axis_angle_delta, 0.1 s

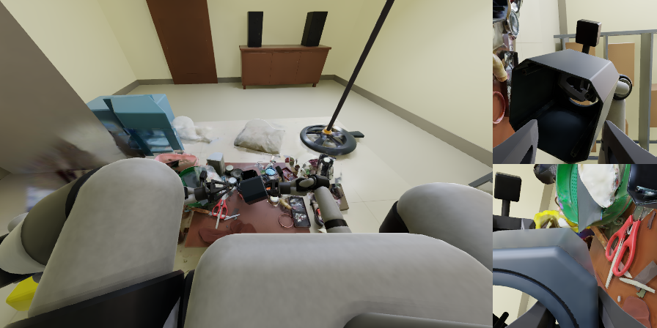R 443 -7 180, 15 96 -24, 27 -28 -92, 24. L 422 151 220, 33 -94 -8, -6 -10 99, 40. Base. Camera 65 62 737, 70 0 -72, 0 -100 0

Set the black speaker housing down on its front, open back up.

right position: 0.2 -0.3 0.5; rotation: 0.81 0.45 -0.38 6.5; gripper: 0.0
left position: -0.1 -0.8 -0.5; rotation: 0.13 0.74 0.66 2.6; gripper: 4.0
